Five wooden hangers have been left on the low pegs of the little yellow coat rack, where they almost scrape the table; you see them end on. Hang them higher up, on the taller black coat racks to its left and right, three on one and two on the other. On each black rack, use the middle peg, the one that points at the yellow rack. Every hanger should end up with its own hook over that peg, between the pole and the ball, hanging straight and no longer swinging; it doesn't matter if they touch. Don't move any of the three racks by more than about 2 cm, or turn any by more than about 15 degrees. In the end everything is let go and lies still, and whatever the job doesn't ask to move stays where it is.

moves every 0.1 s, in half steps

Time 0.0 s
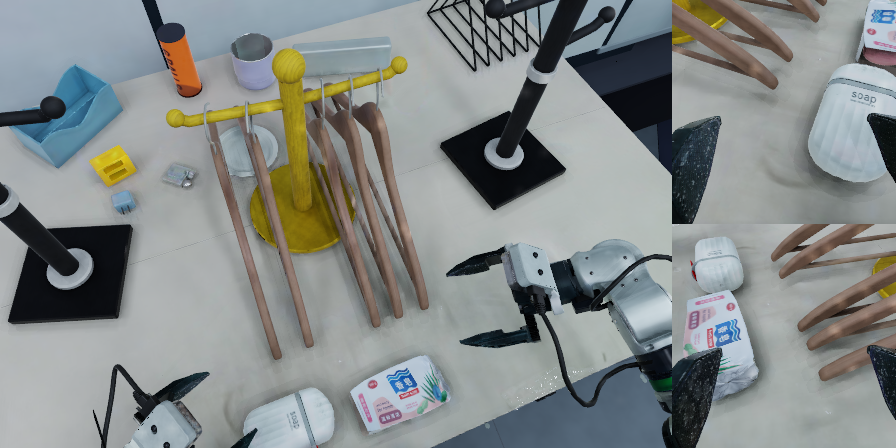C559 R536645308409541493493501600082e592629267 L471650283561543566571508430082e458631210

R497498510501508503500 L501496511501494498500
R492496518501516503500 L499492523503488499500
R486490531502528507460 L500486540503478497460
R483486541504534508460 L501480551504472495460
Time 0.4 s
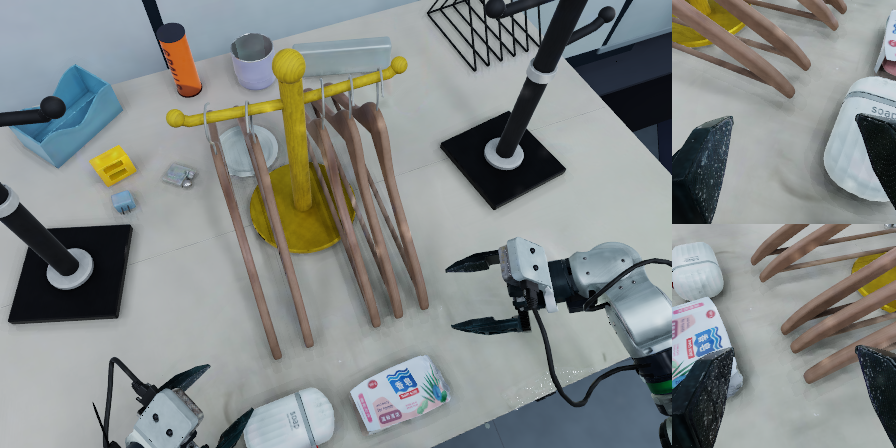C559 R535645312408540504504499600059e591630267 L470649287555542572577509437058e458632211

R479484546505540510462 L503478558502466492462
R481484548505542510481 L502478561502464492481
R479482548507544513493 L501480563502464492493
R480482550505544512500 L501480563502462494500
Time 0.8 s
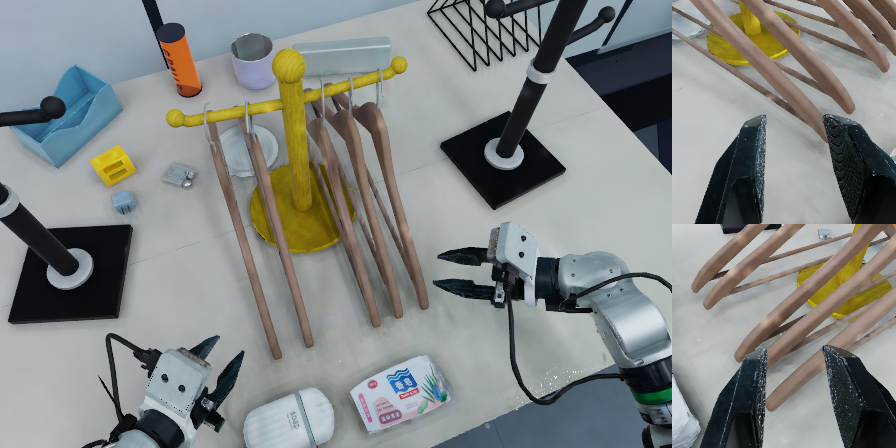C559 R532643320410535527527497596031e589633266 L470645298541538583588507453031e459635216

R478482550505544512500 L502482561502462494500
R480482550505542510500 L502484561502464494500
R481482548506542508500 L500484561500464494500
R479484548506542508500 L502484561499464496500
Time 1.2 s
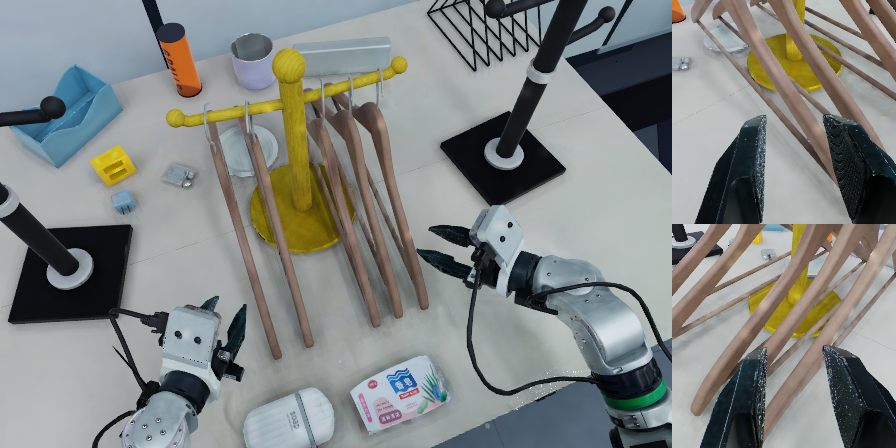C559 R528640329418527551552498585031e583638266 L470640310523534591597505475031e462639227

R479486548506542508500 L502484561499462496500
R479488548506542506500 L502486561501462496500
R481488547506542506500 L498486560501462496500
R479486546506544506500 L495486561501462498500
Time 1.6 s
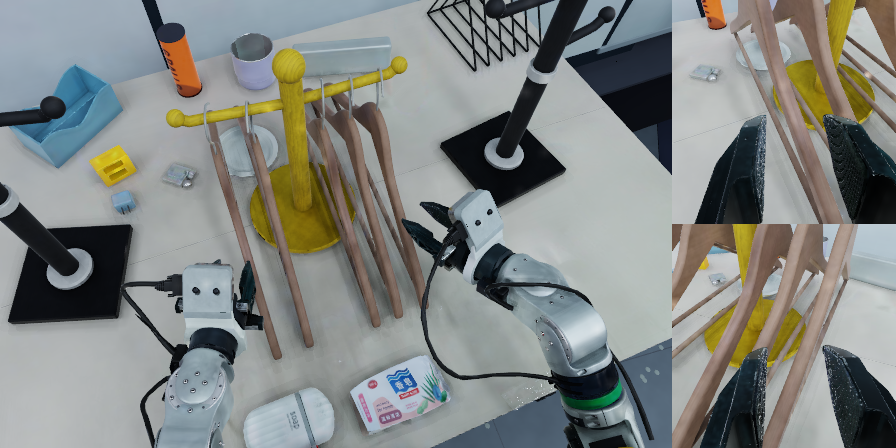C559 R525638340436520574576500565031e572642268 L470636322500531595600500500031e469642242

R478488543506540506500 L499486558501466498500
R480490538507534504500 L501488551500470500500
R484494531506528502500 L501490542499476502500
R484490524506522502500 L503488537499482502500
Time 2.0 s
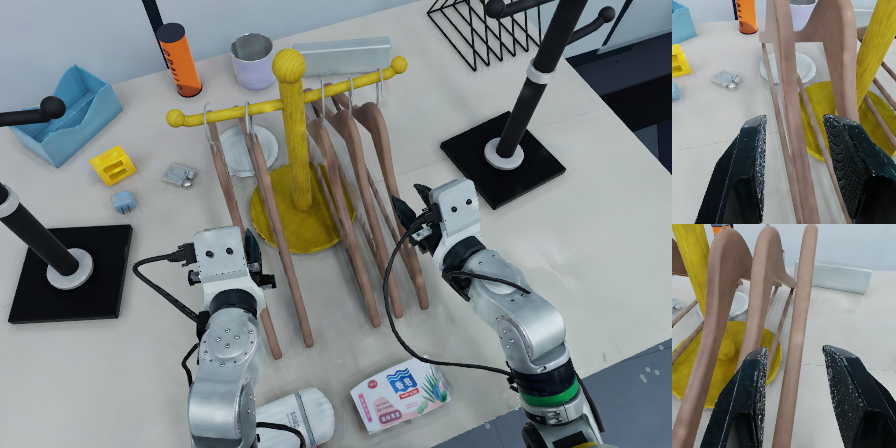C559 R523636347453517587588502547031e562644270 L469634331483531593598498519031e476641252

R481488519506518502500 L503488530501486503500
R483488516504514501500 L507486525504488501500
R481488513504510501500 L508486521504490501500
R482490509504508499500 L510484520504494501500
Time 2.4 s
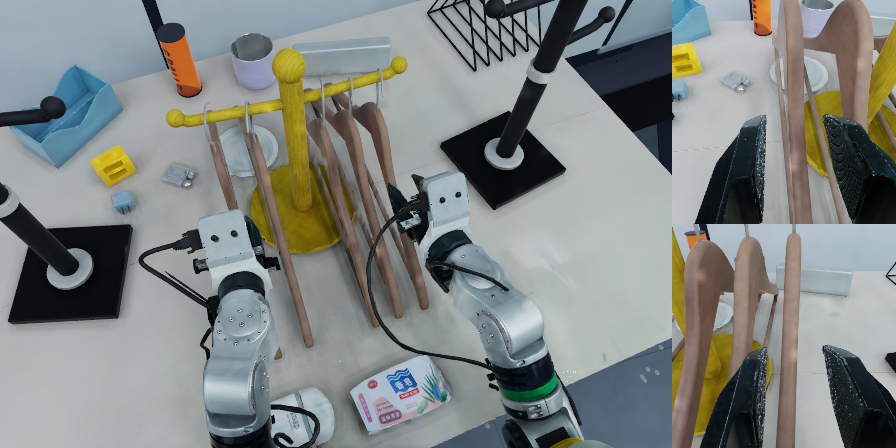C559 R522636350462516591592503538031e558644271 L468634334476532592596497526031e479640256

R481490509506508500500 L510482520503496503500
R481486509506506502500 L510482520503494503500
R481486509506506502500 L510482520503494503500
R482486503 L510484514
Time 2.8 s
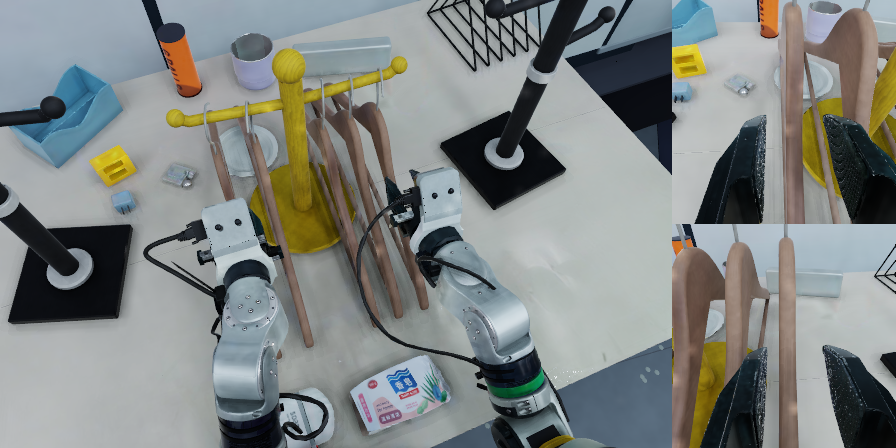C559 R522636353468515594595503532031e555644271 L468633337471532590595497532031e481638258

R484488499 L510484509
R482486497504496499500 L513484506505504504500
R480486496504496499500 L513484506505504504500
R480486496504496499500 L513484506505504504500
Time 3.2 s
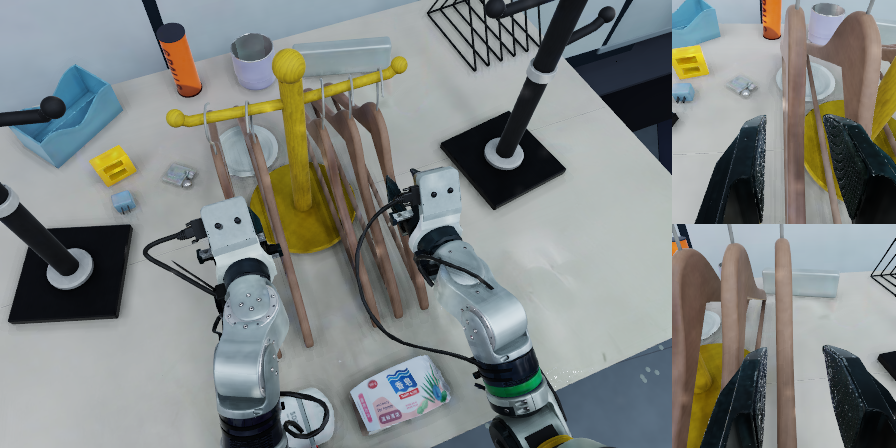C559 R522636353470514594595503530031e554643271 L468633337470532590594497533031e482638258

R481488494504496499500 L513486506
R487490496 L511486505
R490492497 L509490505
R496492499 L506494502
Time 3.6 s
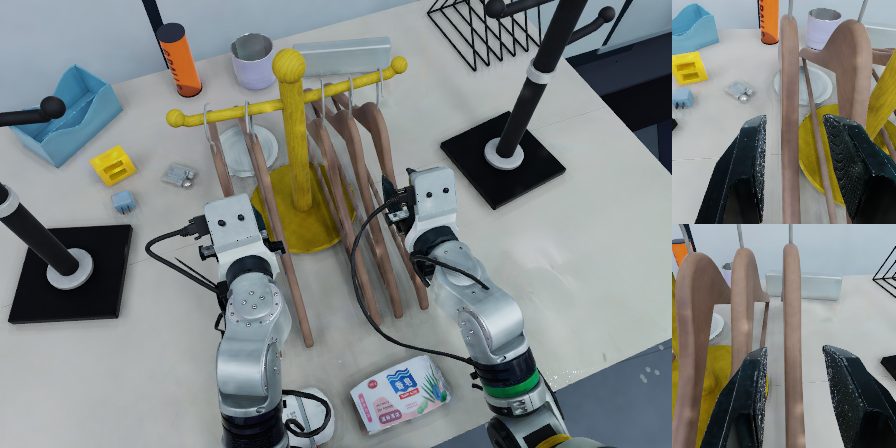C559 R520635353469514594595503531031e554643271 L469632338470530591595498532031e482638259

R498496499 L504496501
hold
hold
hold
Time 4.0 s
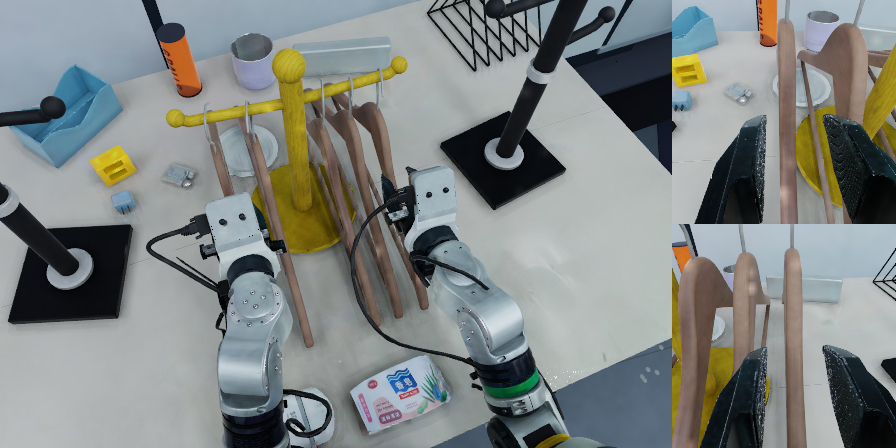C559 R520634353469513594595503531031e553643272 L469631338471529591595498531031e482638259

hold
R495502517 L493506517
R487504534 L486512531
R484512550 L479520546
R486518557 L476524551
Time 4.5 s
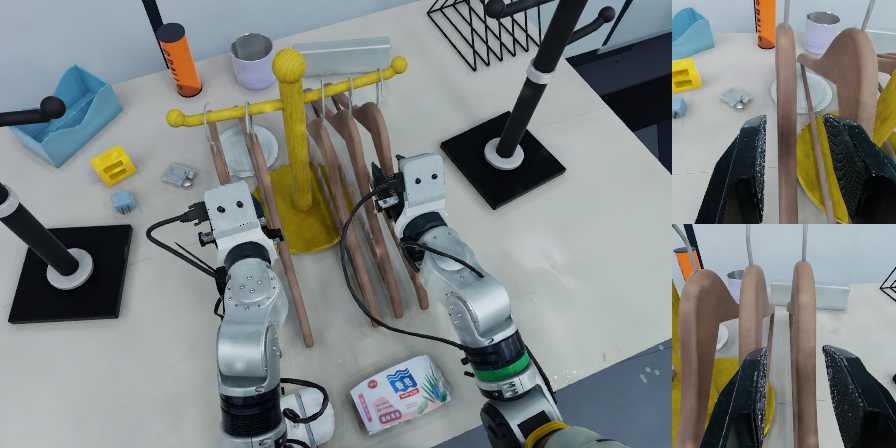C559 R517634358467511594594503533031e552641276 L468632344471529591595498531031e481635261

R492518552 L477522547
R497518543 L478520537
R502514526498500499470 L483514520498498499470
R505508512498500499470 L489506509501498498470
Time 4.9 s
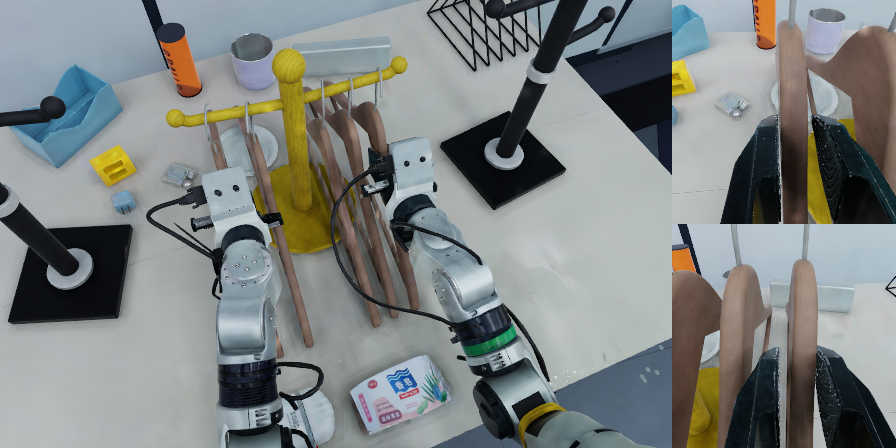C559 R515636364467512594594503533015e550637280 L466636349471530591595498531014e480632264

R506504506498500499483 L493500502501498498483
R507502504498502499489 L494498500501498498489
R507502504498502499490 L494498500500498500489
R505502504500502500490 L494498500500498500489
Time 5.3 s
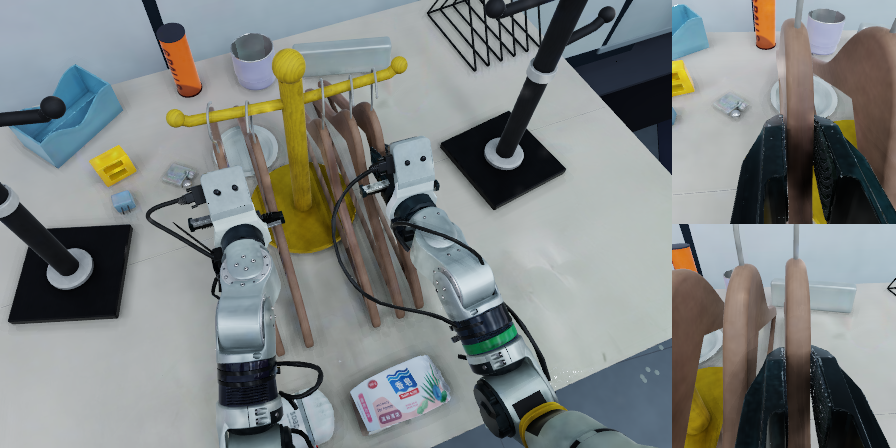C559 R515636364467512593594503533012e550637280 L466636350472530591595498530012e480632265

R503502503 L494500498
R504502501 L496500499
R501488509 L497484491
R499474516 L500470481
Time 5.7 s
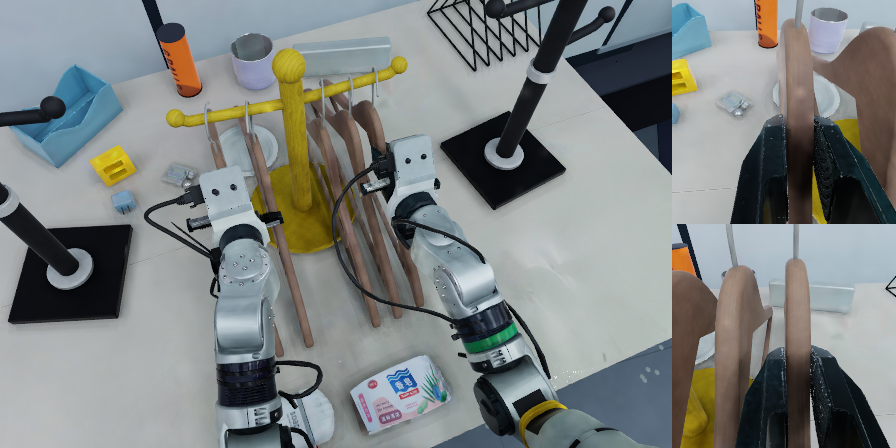C559 R515635365467513594595502533012e550636281 L465635349471531590595498532012e480632265

R507466519 L490462478
R515460519 L479462479
R532470518 L460474479
R541474517 L455480482
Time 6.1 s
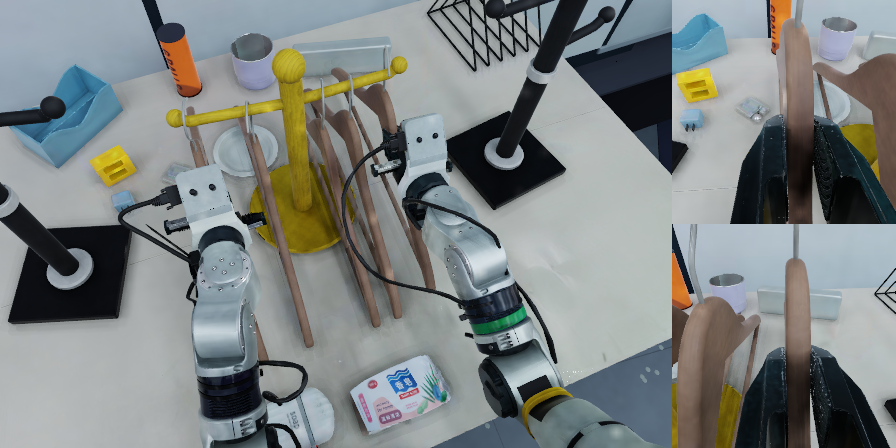C559 R520631369469514594595501531012e552634284 L459629345469531590595499533012e476631264

R548474513501496503490 L448484479501504498490
R555470511503494503490 L443482476501506496490
R554442494501488503490 L451452462503518497490
R547410477505478506490 L459422450503528497490
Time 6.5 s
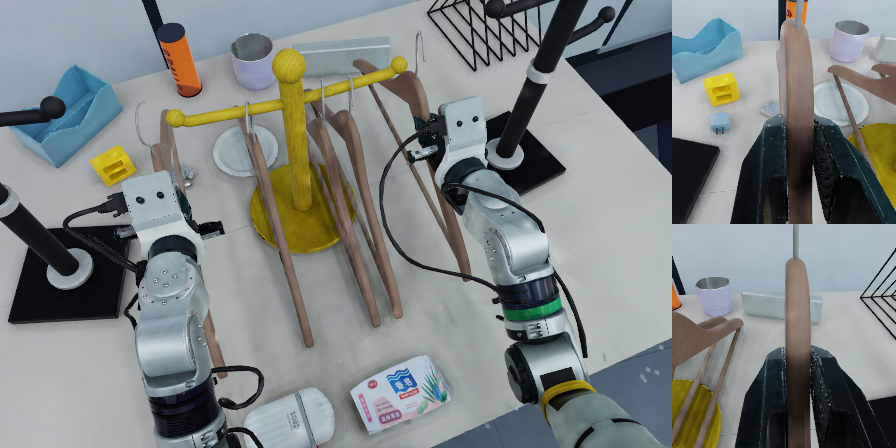C559 R531626370466515593594500535012e559631287 L448624339474531591596499528012e468629261

R538398466503474505490 L472404443503534497490
R535396463503472505490 L478404443501536496490
R522416469503476505490 L487424454502530494490
R520436477501482504490 L489442463501522496490
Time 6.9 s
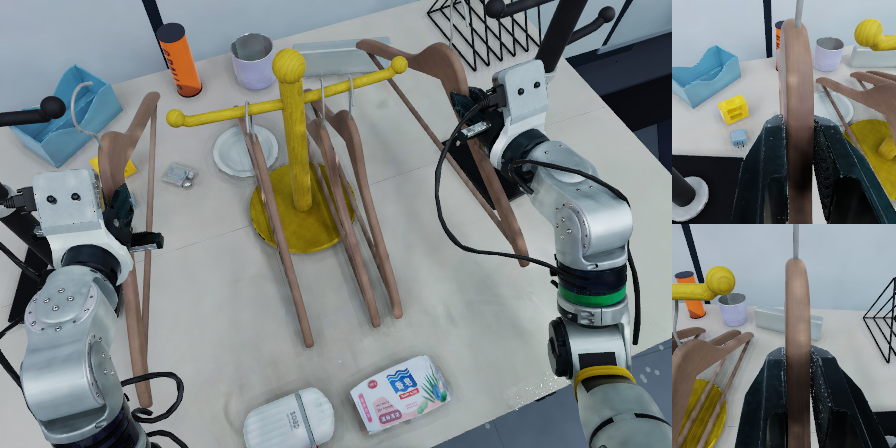C559 R538611366454515588589501546012e567626290 L443609330490530595599499511012e456620257

R505466485500488506490 L501474484500516494490
R502478492503496505490 L497488491501506496490
R497486497503498505490
R499490497 L498496499
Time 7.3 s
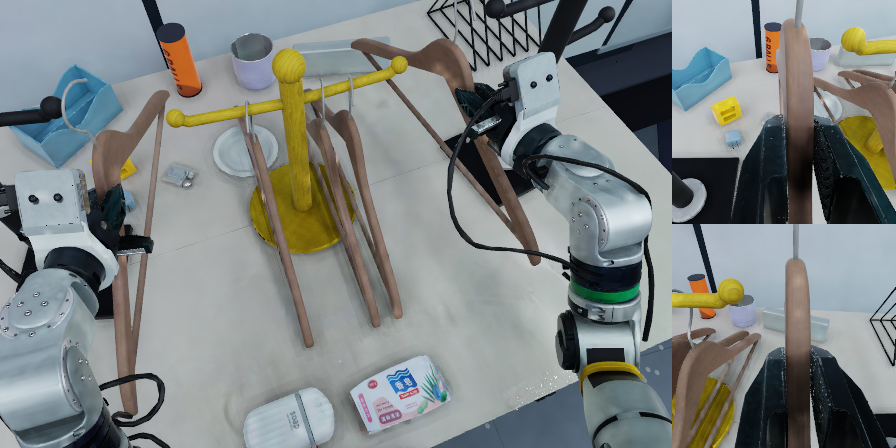C559 R538608364451515586587502549012e569624290 L442607329494531595600498507012e454617256

R498490499
R500488500
R500490500
R500492500
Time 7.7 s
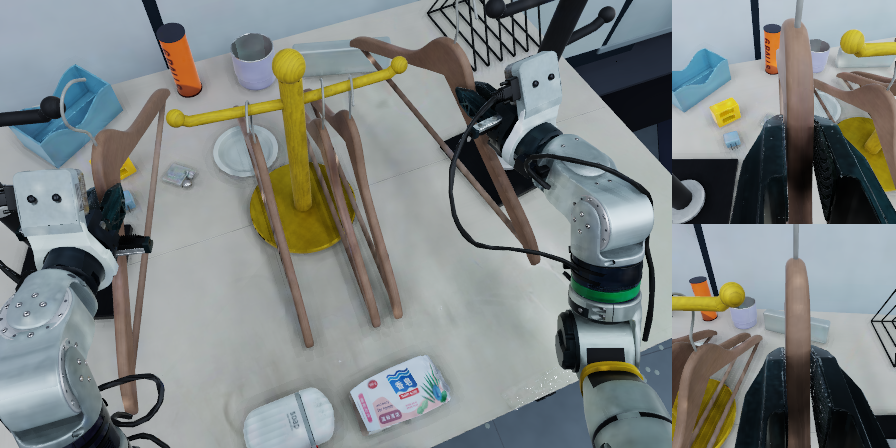C559 R538608364451514586587503549012e569624290 L442606329495530595600497507012e454618256

R500494500
hold
hold
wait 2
R516498503 L483498495
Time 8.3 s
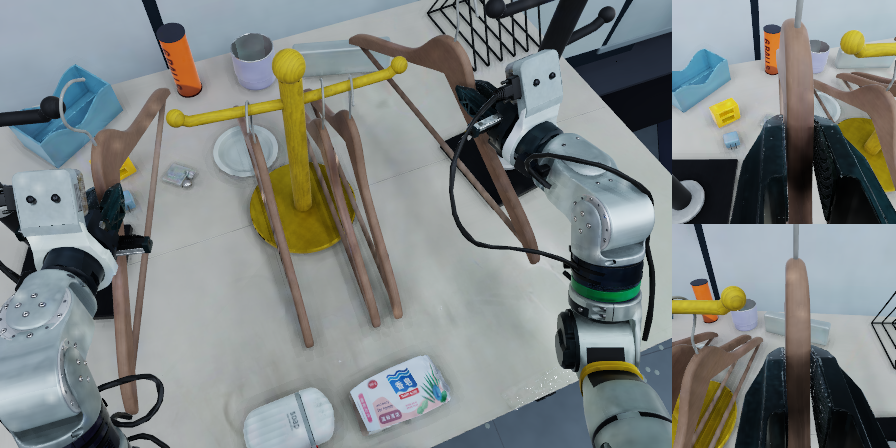C559 R539607364451513586587503549012e569623290 L442606329495530595600496506012e454617255

R532494504498498499490 L465498491499502502490
R548498515 L449502488
R549508524 L450510493497504501490
R552516529 L444518499
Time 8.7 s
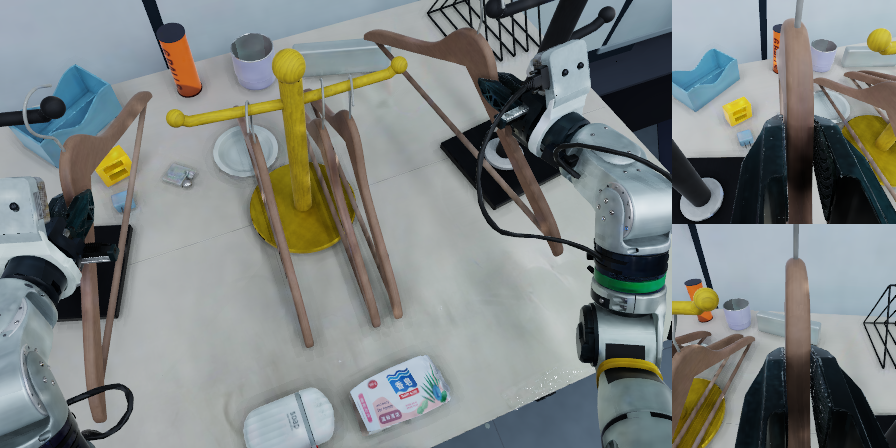C559 R545606366450514585586503550012e573621290 L435606327496530595600497505012e451615252

R556524530 L440524504
R566526529 L433524513
R577526528 L428520515
R557518520 L448516511
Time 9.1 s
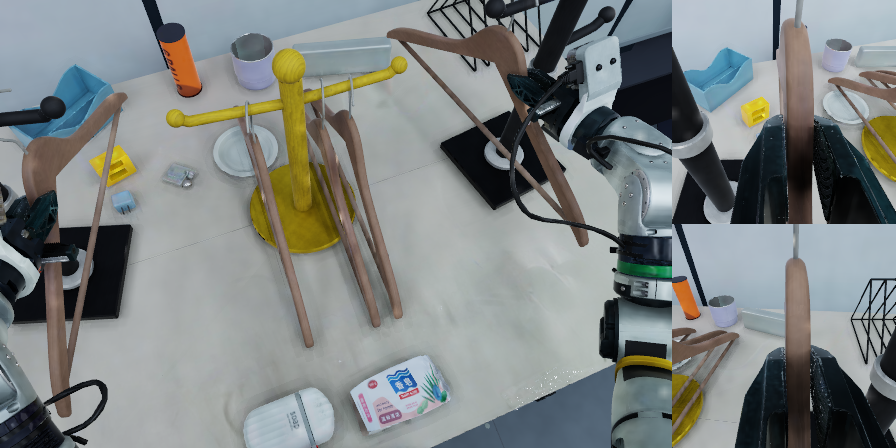C559 R555609371449514585586504551012e577618290 L424609328497529596600496504012e450611252

R557516520 L465526504
R562518522 L477530501
R555516517 L484516503
R538532512 L494506505499500504514
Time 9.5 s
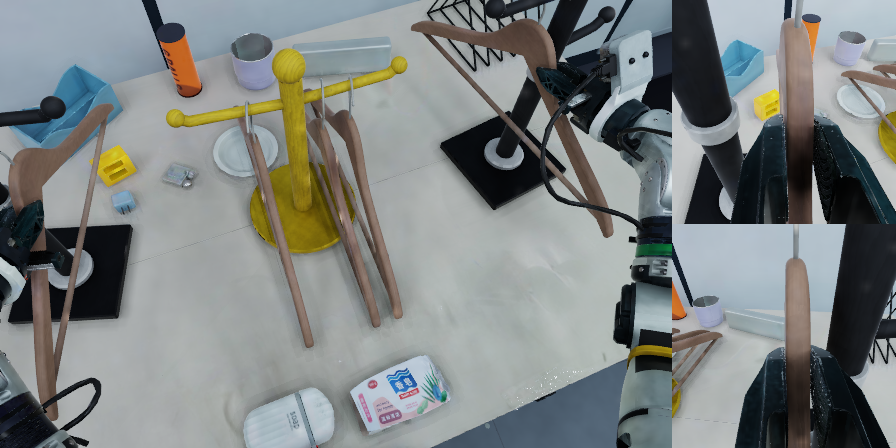C559 R565610375450512586586504550012e578612291 L418614329496530595600496506012e450609253

R527538508 L503500503499502504513
R521526507499500496514 L505500504499502502511
R514518502499502496513 L505500504
R506510500499500496511 L504502501
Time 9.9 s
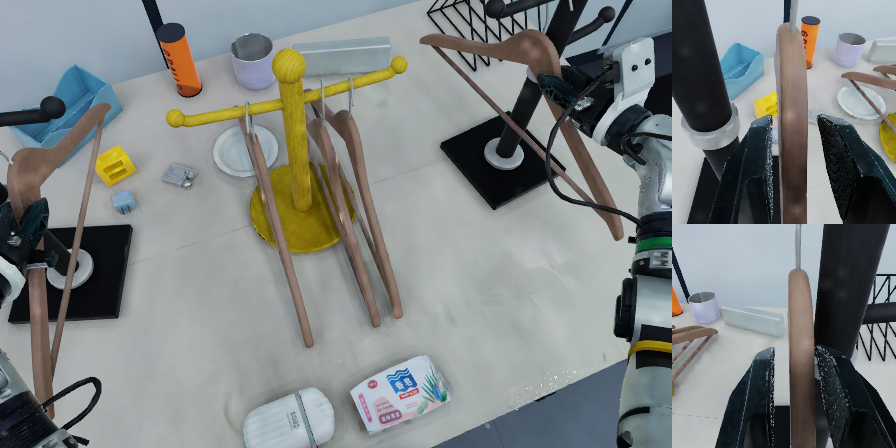C559 R568613376449512585586503551023e578610292 L418613329496529595600497505024e450608254

R504512499 L504504501
R505514497
R505512497495500496500
R503510499
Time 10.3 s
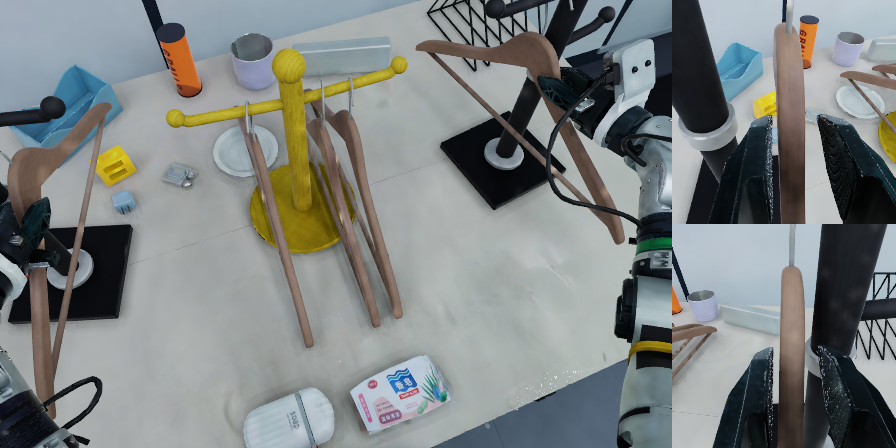C559 R568614376449513585586503551024e578610292 L419613329496530595600497505024e450609253

R502506501 L502496482
R502504501 L501490463
R510494480 L505474439
R521486460 L508460429
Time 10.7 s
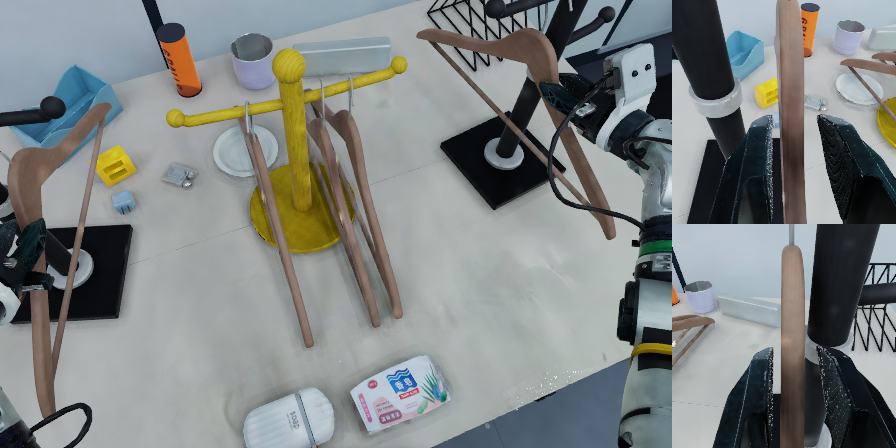C559 R569616375450516585586502551024e579611292 L418615323496533594600498505024e448612248

R513476466 L507462452506500500500
R513464460505498506500 L533472468507500498500
R523466446505500506500 L556482476
R524474451 L551490476
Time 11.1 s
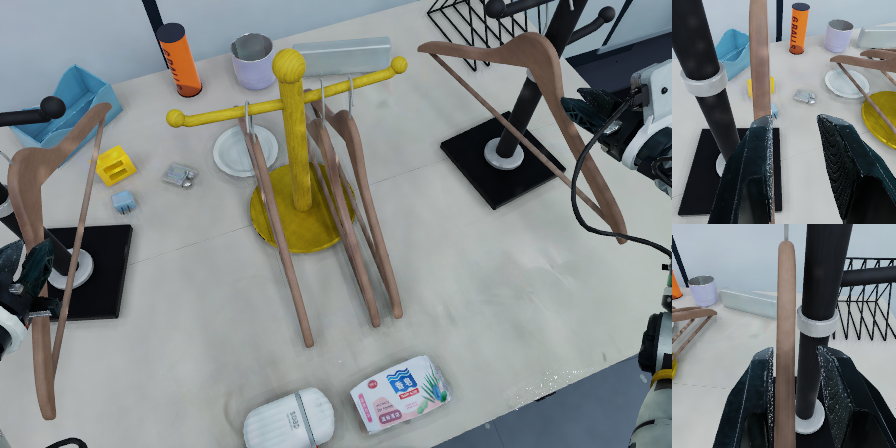C559 R574614366450517585586502550024e586617285 L425612315497532595600497505024e448617241

R483472455505498506500 L556488495506498500506
R456486455503500505500 L558500508504494501506
R445494449 L565508512
R435500461501502504506 L558514516500492500500
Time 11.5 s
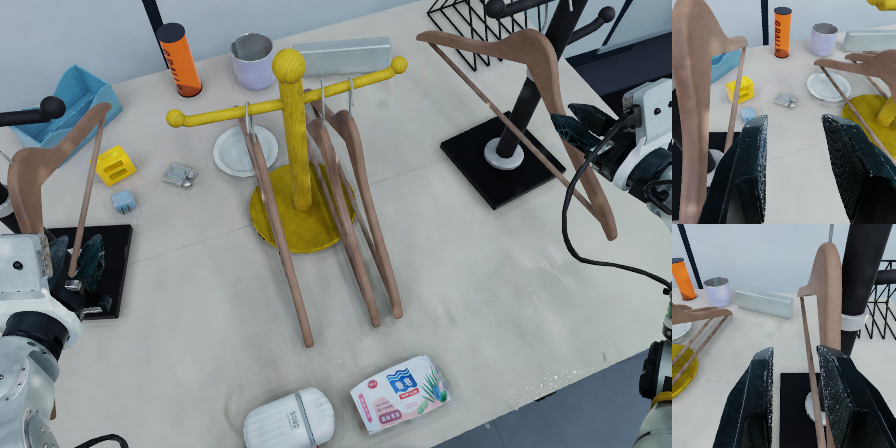C559 R567613358450515585586502550025e586623280 L437613317495531595600498506029e451623243

R431508474499506502506 L555522524500488500500
R426520481496506501500 L558526529499488502500
R452518487496504499500 L536518520499492504500
R449522490496504499500 L534518519499492504500
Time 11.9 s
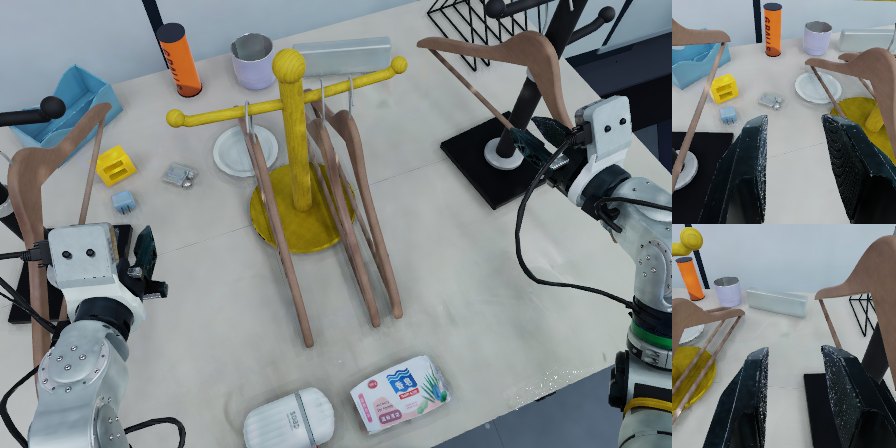C559 R556615355453516587588502547029e581629280 L446616322491530595599498510029e457629249

R441526494496508499500 L538520525499488502500
R423532493494508500500 L557526532499488502500
R447524496494506498500 L536520524499490504500e526514517
R447526496493506496500 L538520525499492504500e524512512
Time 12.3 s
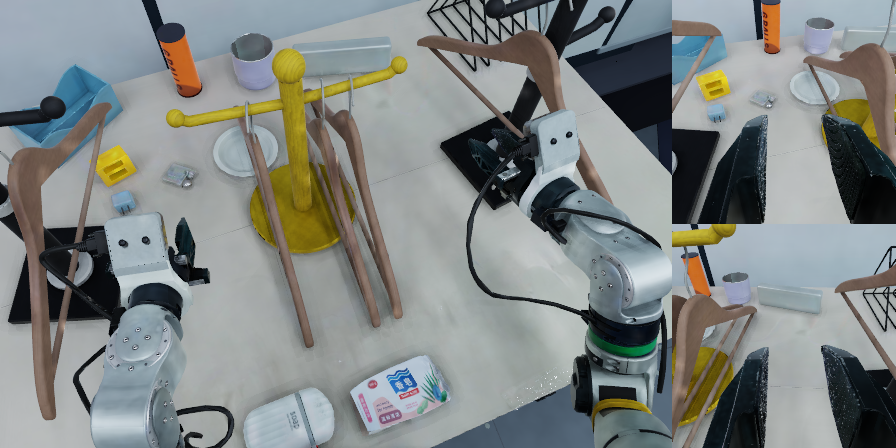C559 R545619354455518588589504545029e573634281 L454620326484530594599500517029e464633254

R442530497493510496500 L545522529501492503500
R424536495492508498500 L563532534500492500500
R451526497495508496500 L540518525499492502500
R451524497497508495500 L538520525499492504500
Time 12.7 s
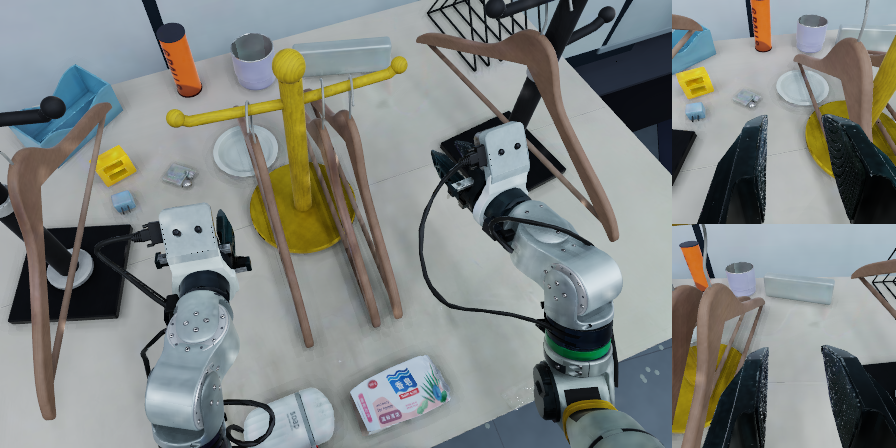C559 R534623353460522589591504541029e564636281 L463624331481530593598500520029e471635257

R440526496495508494500 L544522528499490504500
R422532494495508496500 L558528535499490504500
R444524497497508497500 L540520525501492504500
R453526498495506496500 L533514523501494504500
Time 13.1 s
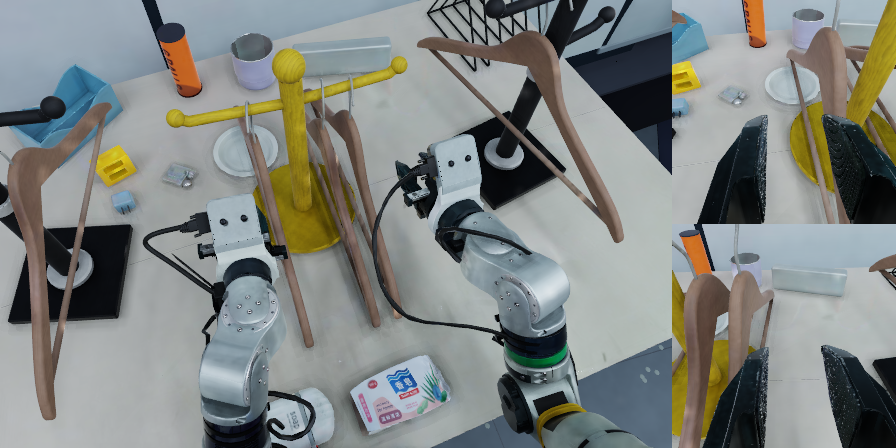C559 R524627352464524590593503537029e556638280 L471628336476530592597501525029e477636259

R454520498497506497500 L531512520501494503500
R453520498497504497500 L533516521
R459518498 L528512517501496503500
R467514498497504497500 L523508513
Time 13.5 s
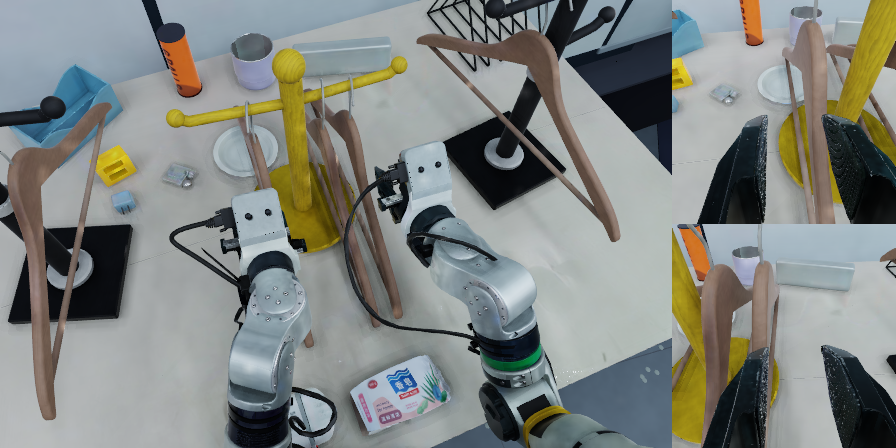C559 R517630352466526591594503534029e551638279 L476631339473531591596502527029e481637260

R471510497 L520504510
R475510499 L516502509501498503500
R476510497 L516502509
R476508497 L516502509
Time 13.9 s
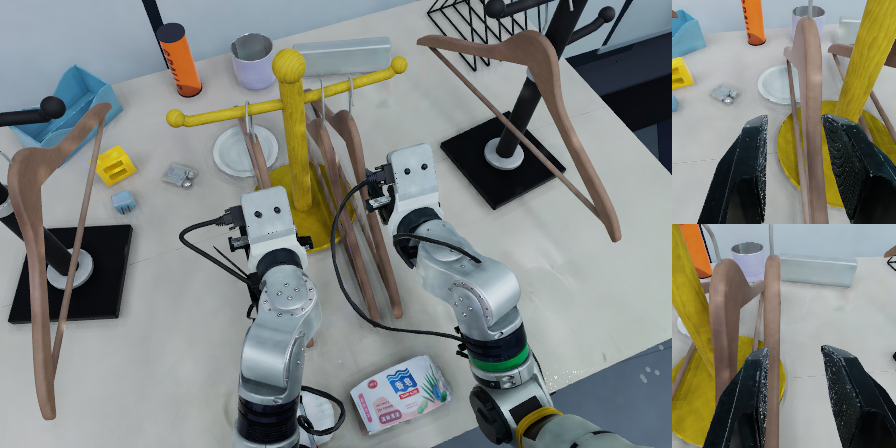C559 R514632352468527591595502532029e549638279 L477632340471530591595503530029e483637261

R474508496498500499500 L518502508500498500500
R476508497 L518502508
R480506496 L513502506
R484504497 L509500505
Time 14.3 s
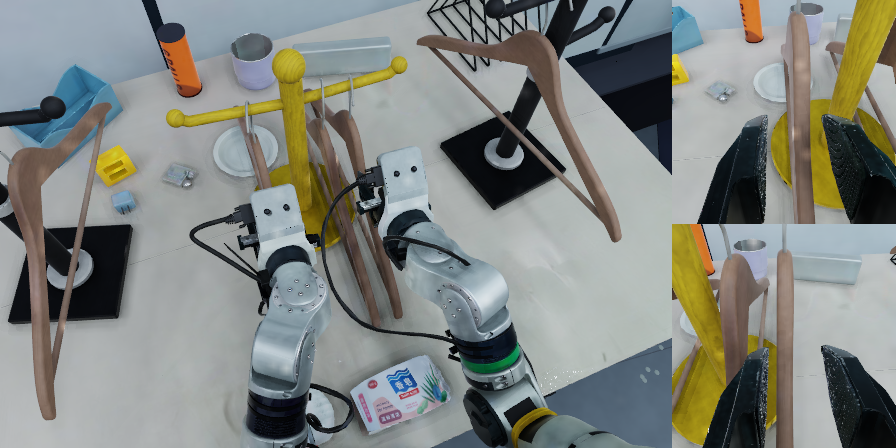C559 R512633352469528591595502532029e547638278 L479633341470531590595503531029e484636261

R489500496 L507496504
R489500496 L508496502
R489500496 L508496502
R489500496 L508496502
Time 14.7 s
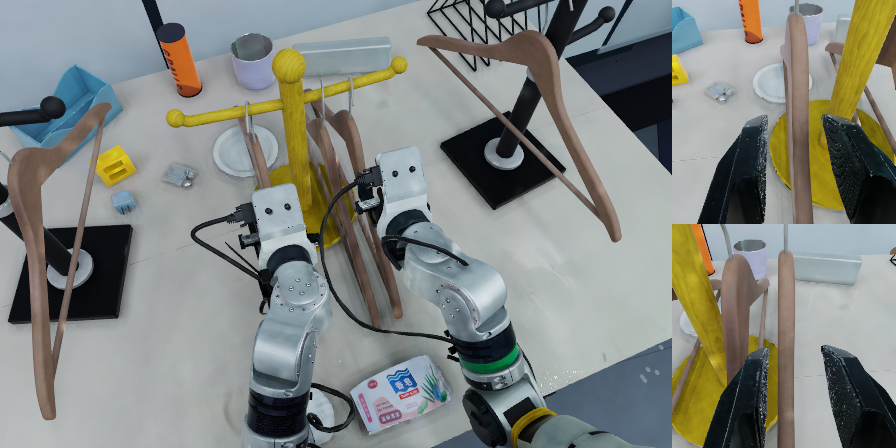C559 R512632352469528591595502532029e547638278 L479632341470531590595503531029e485636261

R490500497 L506498502
R496500499
hold
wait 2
R493506515 L495504517
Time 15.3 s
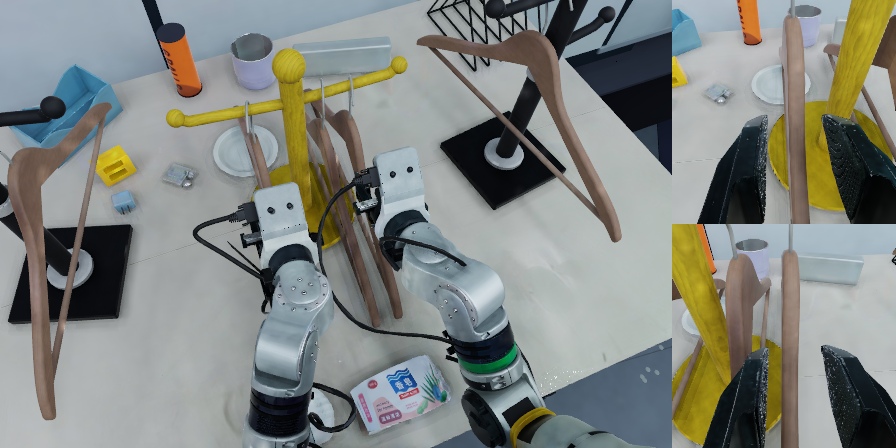C559 R511633352469528591595502532029e546637279 L480632341470530591595503531029e485636262

R488512532 L489510534
R481518547 L485514548
R481522553 L483520553
R489522549498504499500 L481520547
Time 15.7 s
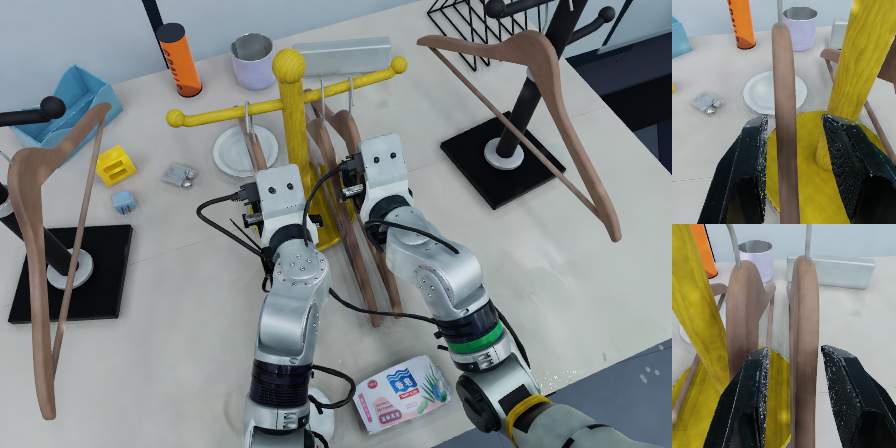C559 R507635359468528591594502533029e545634282 L479634350471530591596503529029e485632265

R491520541 L479516540
R499512525499502502471 L485510522502498501471
R501506511499500502471 L489504509502498501471
R503500503500500500484 L493500502502498501484
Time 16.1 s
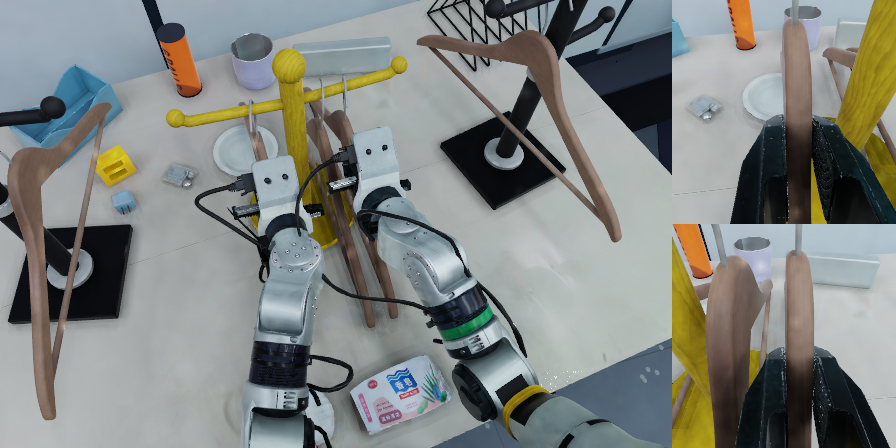C559 R505637363469529591595502532012e543632284 L478636353471530591595503530012e485629268

R505498504500502500490 L496498501500498500489
R505498504500502500490 L496498501500500500489
R506498502500502500490 L496498501500500500489
R504498501 L496498499
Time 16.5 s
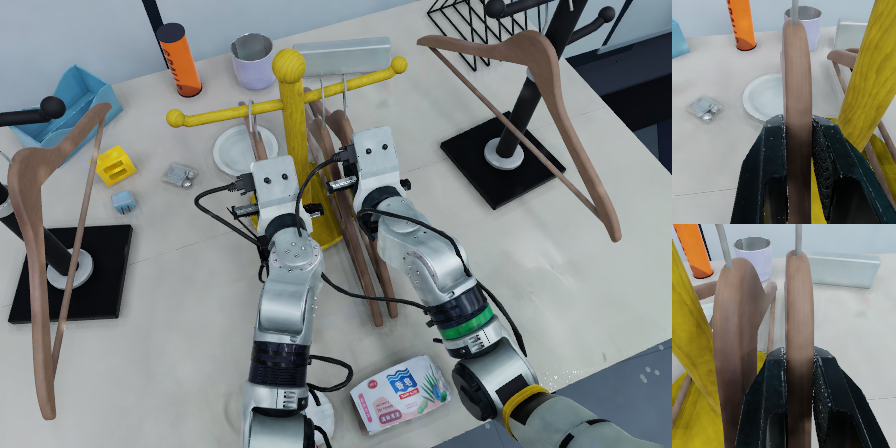C559 R505637363469529590595502532012e543631284 L478636354471530591595503530012e485629268

R504498501 L496498499
R509486511 L484484503
R514472521 L472472510
R533468529 L449468503
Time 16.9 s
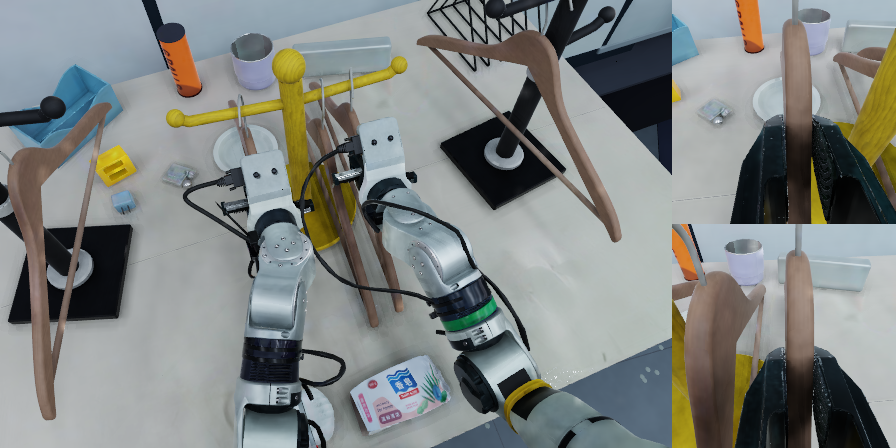C559 R508635366471529591595501531012e544630286 L473634354470530590595504530012e482628268

R542472528 L438472491
R551474524 L430474482
R545472518 L435472482
R543474516503496505490 L443476482
